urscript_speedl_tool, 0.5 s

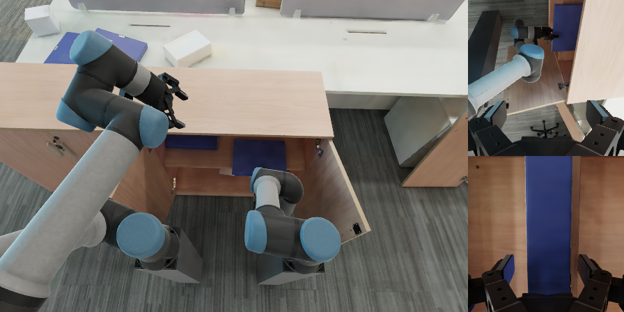R 195 1379 649, 13 1 99, 0 100 -1, 69. L -135 602 472, 53 84 11, 2 -14 99, 85. Camera 1402, 2 88 48, 100 -2 0

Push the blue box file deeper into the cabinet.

speedl(in_tool([-0.001, -0.002, -0.052, -0.04, 0.00, 0.00]), a=5) # right
rq_move(49) # right
speedl(in_tool([0.000, 0.000, 0.000, 0.00, 0.00, 0.00]), a=5) # left
rq_move(1) # left
